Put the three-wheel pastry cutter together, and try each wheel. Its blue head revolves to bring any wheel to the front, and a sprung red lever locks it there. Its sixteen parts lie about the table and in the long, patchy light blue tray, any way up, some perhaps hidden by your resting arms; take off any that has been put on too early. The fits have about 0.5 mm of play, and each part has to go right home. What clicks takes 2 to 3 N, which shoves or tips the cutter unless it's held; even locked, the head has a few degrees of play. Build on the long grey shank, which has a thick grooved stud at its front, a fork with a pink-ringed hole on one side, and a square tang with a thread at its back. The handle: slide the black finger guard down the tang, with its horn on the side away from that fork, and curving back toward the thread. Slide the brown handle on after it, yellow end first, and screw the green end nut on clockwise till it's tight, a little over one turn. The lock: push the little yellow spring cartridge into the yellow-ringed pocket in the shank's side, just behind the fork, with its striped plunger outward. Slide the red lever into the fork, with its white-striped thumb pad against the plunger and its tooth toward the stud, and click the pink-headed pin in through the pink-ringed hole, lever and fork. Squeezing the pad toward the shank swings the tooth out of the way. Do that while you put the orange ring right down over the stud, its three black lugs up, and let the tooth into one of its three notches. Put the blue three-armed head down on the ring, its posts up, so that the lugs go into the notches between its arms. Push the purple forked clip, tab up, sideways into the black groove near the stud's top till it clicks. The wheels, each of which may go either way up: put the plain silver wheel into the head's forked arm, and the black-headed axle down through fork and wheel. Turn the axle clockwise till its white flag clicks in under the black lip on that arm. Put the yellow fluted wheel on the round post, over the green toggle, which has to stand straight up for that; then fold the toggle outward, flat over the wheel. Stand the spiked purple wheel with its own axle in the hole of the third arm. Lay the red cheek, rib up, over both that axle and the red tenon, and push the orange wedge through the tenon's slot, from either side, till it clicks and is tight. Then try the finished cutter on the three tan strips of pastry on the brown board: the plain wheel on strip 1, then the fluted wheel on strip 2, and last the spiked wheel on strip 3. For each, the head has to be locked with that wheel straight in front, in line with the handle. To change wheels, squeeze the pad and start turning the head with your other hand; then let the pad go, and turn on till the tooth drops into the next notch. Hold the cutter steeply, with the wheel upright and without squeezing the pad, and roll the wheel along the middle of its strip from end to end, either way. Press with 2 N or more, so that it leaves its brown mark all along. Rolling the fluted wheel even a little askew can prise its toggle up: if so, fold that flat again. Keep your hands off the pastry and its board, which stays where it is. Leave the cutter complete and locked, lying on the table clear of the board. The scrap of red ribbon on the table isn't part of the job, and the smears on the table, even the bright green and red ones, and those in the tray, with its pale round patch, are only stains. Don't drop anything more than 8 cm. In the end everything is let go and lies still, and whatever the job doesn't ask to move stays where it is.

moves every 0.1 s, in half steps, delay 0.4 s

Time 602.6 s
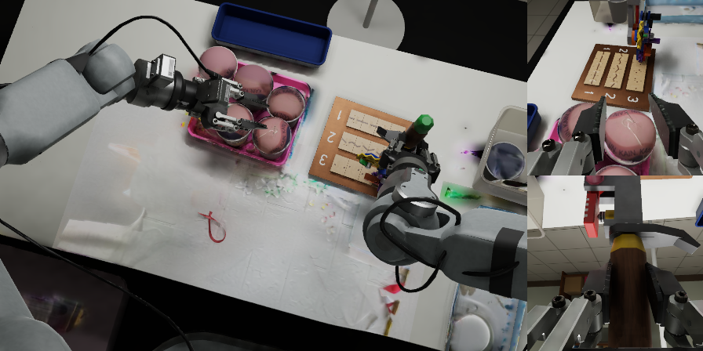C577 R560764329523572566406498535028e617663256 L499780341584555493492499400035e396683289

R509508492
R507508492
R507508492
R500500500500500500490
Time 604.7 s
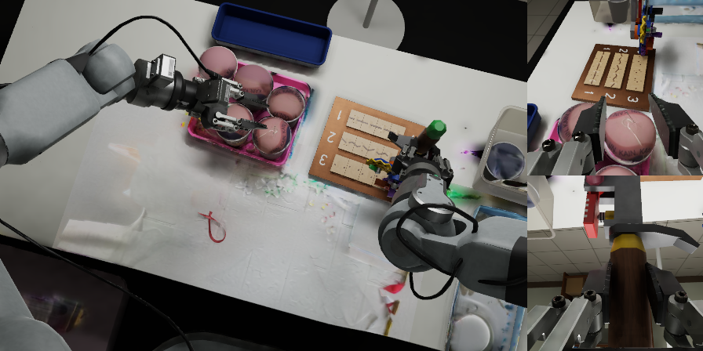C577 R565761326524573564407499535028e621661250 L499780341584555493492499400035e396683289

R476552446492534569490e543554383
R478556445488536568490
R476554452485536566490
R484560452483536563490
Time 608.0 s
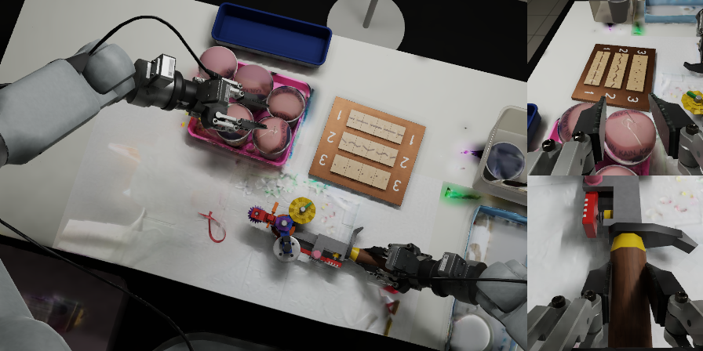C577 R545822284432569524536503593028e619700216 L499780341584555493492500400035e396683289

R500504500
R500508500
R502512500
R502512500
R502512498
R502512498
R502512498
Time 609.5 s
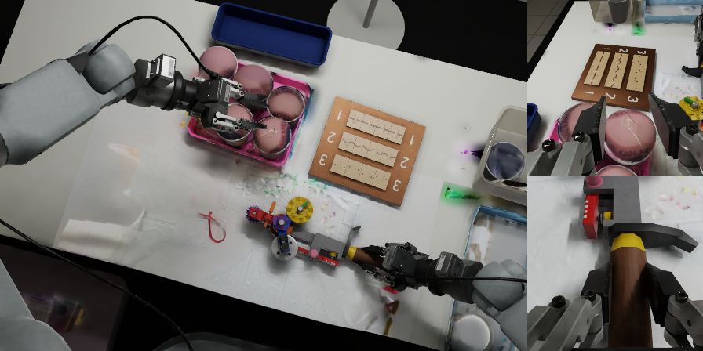C577 R544825285431568525536502593028e617702217 L499780341584555493492500400035e396683289

R500500500500500500511
R500502500500500500509
R503504497
R505504497
R505504497
R505504497
R505504497
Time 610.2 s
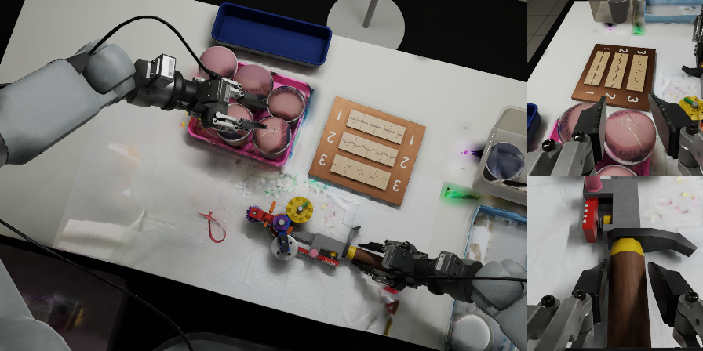C577 R544825285431568525536502593037e617702217 L499780341584555493492500400035e396683289

R505504497
R505504497
R503504497
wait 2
R516482490
R537462484
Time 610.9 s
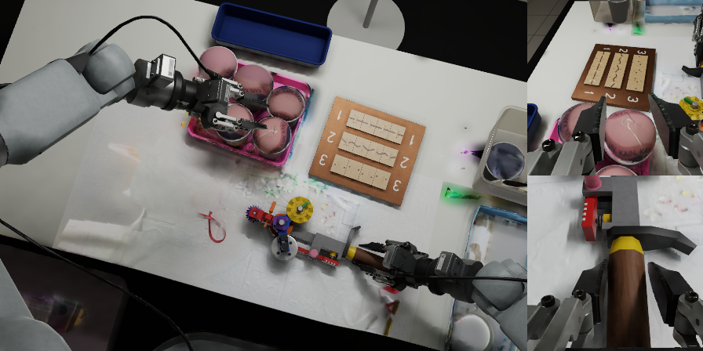C577 R544825285431568525536502593037e617702217 L499780341584555493492500400035e396683289

R548444484
R539434492
R530418496
R528408498
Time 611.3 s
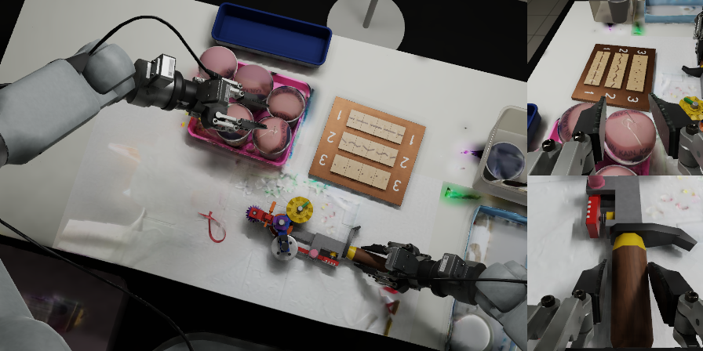C577 R548822282431568524536503593037e620699215 L499780341584555493492500400035e396683289

R513438501
R497474505e505492487
R490494502
R497498503
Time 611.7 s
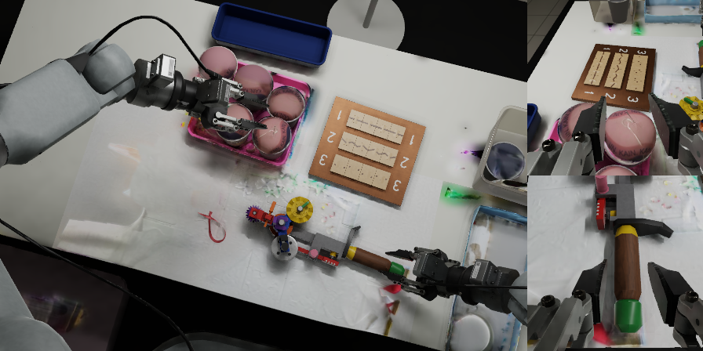C577 R558807280432569525536503593037e627689209 L499780341584555493492500400035e396683289

hold
hold
hold
hold
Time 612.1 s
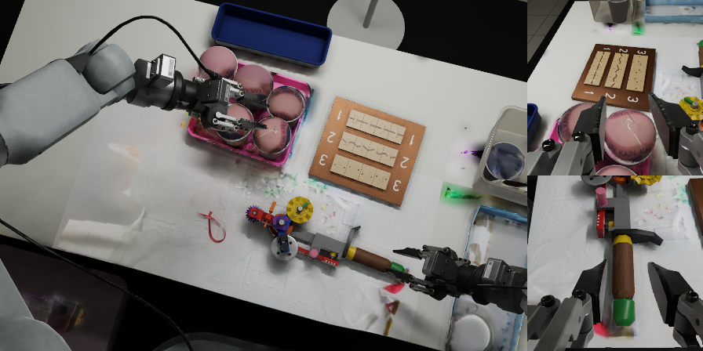C577 R557805280431568525536502593037e629687207 L499780341584555493492500400035e396683289

hold
hold
hold
hold
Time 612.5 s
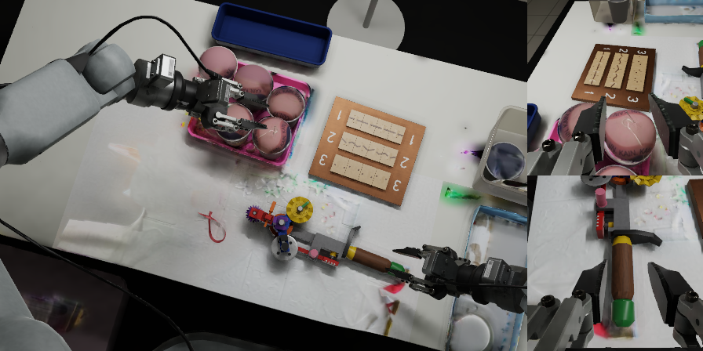C577 R557805280431568525536502593037e629687207 L499780341584555493492500400035e396683289

hold
hold
hold
hold
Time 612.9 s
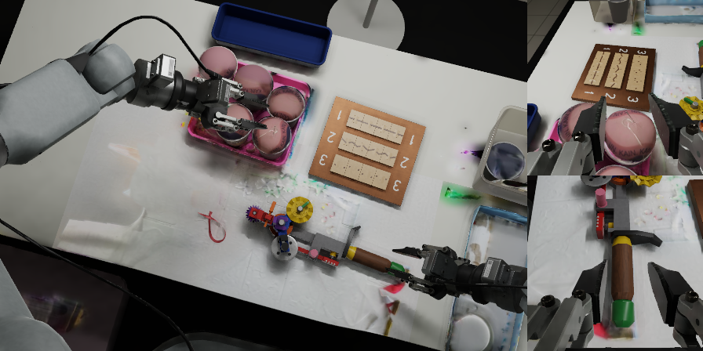C577 R557805280431568525536502593037e629687207 L499780341584555493492500400035e396683289

hold
hold
hold
hold
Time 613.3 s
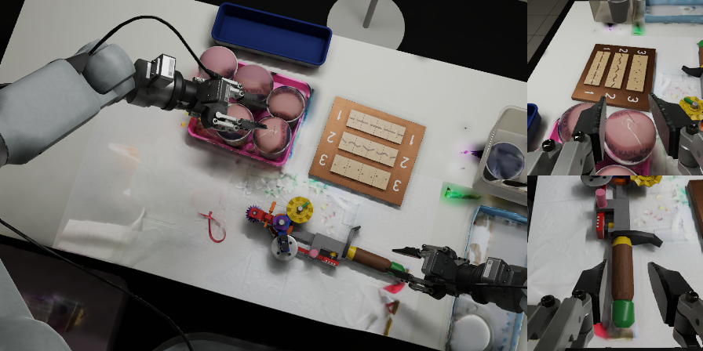C577 R557805280431568525536502593037e629687207 L499780341584555493492500400035e396683289

done
